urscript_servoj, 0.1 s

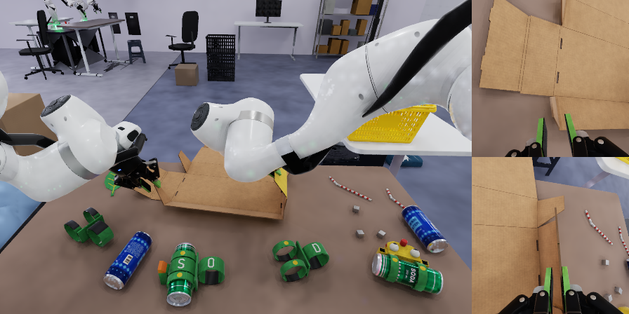R joints 12 29 39 -101 -61 97 75, 552 -110 117, 41 -59 -69, -13 -79 59, 15. L joints -22 -8 4 -150 -44 164 13, 500 259 95, 36 -33 -87, 14 -90 40, 30. Camera -113 2 595, 84 1 -54, 2 -100 1
servoj([0.2043, 0.5054, 0.6758, -1.7612, -1.0728, 1.7007, 1.3137]) # right
rq_move(211) # right
servoj([-0.3787, -0.1313, 0.0705, -2.6107, -0.7747, 2.8627, 0.2305]) # left
rq_move(168) # left

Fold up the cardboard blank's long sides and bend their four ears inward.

servoj([0.1839, 0.4406, 0.6854, -1.7744, -1.0265, 1.7057, 1.2593]) # right
rq_move(178) # right
servoj([-0.4010, -0.0336, 0.0637, -2.5568, -0.8404, 2.8997, 0.2751]) # left
rq_move(176) # left
